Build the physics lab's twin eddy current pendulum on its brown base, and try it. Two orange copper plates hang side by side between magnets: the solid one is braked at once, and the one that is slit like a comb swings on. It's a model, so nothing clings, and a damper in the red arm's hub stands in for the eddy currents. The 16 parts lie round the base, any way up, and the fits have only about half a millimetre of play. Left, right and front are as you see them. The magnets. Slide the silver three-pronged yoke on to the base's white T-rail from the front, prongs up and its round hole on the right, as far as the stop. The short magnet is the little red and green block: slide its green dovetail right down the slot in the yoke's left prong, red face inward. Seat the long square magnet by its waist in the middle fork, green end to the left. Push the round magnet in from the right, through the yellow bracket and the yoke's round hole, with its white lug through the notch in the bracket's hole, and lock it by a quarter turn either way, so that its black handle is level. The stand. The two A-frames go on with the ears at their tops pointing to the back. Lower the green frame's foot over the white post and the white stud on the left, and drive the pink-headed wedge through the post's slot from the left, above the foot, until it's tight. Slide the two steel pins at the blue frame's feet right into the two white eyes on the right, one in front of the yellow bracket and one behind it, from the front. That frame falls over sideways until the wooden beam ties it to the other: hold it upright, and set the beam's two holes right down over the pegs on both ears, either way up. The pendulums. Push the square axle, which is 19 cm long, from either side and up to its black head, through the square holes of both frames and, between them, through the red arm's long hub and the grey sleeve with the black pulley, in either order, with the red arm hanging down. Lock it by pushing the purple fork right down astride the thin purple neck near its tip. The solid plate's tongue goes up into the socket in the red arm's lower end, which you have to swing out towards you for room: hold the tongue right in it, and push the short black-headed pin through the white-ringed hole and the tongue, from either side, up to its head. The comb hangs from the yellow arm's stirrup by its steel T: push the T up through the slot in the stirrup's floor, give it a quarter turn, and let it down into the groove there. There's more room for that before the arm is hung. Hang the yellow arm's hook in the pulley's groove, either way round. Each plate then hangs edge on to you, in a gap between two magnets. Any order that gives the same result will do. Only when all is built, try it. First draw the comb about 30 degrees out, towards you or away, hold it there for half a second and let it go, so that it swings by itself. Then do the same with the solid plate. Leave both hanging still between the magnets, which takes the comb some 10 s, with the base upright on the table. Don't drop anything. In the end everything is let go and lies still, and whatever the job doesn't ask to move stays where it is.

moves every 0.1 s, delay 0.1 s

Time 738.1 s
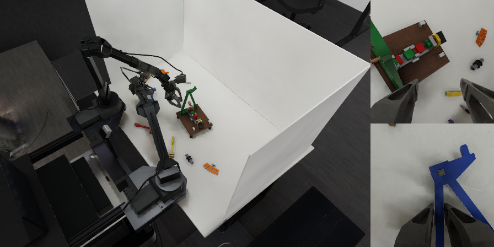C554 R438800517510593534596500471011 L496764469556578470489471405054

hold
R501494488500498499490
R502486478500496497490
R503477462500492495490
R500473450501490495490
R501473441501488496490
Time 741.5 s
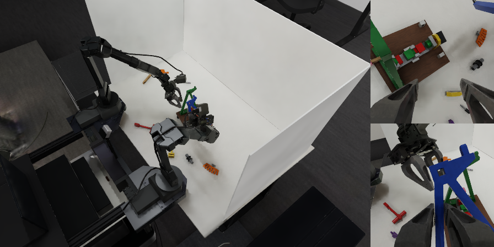C554 R507749446455524586589516542011 L496764469556578470489471405054

R515523522530503529490
R512531513525507528490
R507535507521508525490
R505534503513506518490
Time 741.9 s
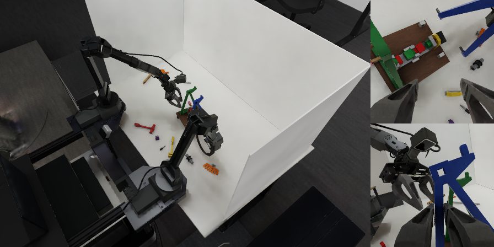C554 R512755452457480588585525547011 L496764469556578470489471405054

R503532502507504512490
R502523501502502507490
R500516500499501505490
R498511499499500504490
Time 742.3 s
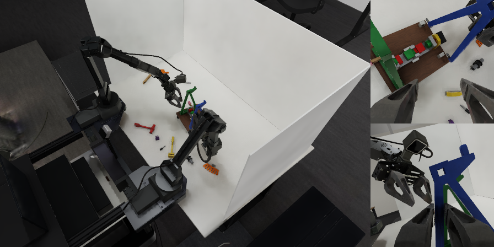C554 R514761453463467587584528546011 L496764469556578470489471405054

R498510499499500504490
R498511499498500504490
R497511499498500504490
R498507499499500503490
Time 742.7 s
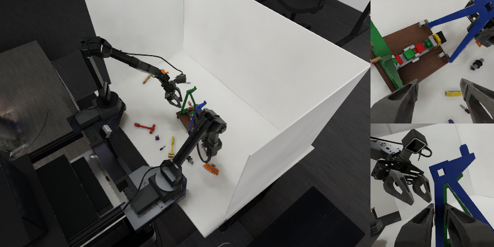C554 R514763453464467587584530546011 L496764469556578470489471405054

R498504500
R498502500
hold
hold
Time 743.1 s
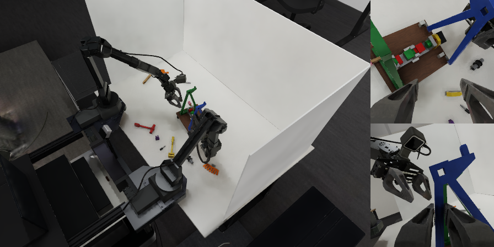C554 R513764453464466587583531546011 L496764469556578470489471405054

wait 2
R500504500
R500507501500501501490
R500507501
R500506502
